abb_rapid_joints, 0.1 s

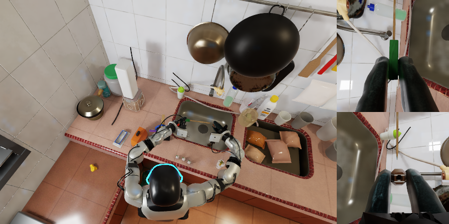R joints -42 -68 18 53 -4 -52 32, 395 -297 204, 87 40 -28, 33 -7 94, 17. L joints -84 17 -65 31 1 7 -17, 427 -118 205, 64 -72 -28, -32 7 -94, 10. Camera -105 -2 1131, 54 -2 -84, -1 -100 2
T_ROB_R: MoveAbsJ [-42.0,-68.3,17.9,52.8,-3.7,-51.8,32.5], vmax, fine, tool0;
T_ROB_R: g_MoveTo 17.2;
T_ROB_L: MoveAbsJ [-84.5,17.5,-65.5,31.1,1.3,6.6,-17.2], vmax, fine, tool0;
T_ROB_L: g_MoveTo 10.4;

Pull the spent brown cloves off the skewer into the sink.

T_ROB_R: MoveAbsJ [-40.3,-69.6,17.3,54.4,-2.3,-55.3,32.9], vmax, fine, tool0;
T_ROB_R: g_MoveTo 2.6;
T_ROB_L: MoveAbsJ [-84.3,18.8,-65.3,28.0,0.4,8.5,-18.6], vmax, fine, tool0;
T_ROB_L: g_MoveTo 0.0;
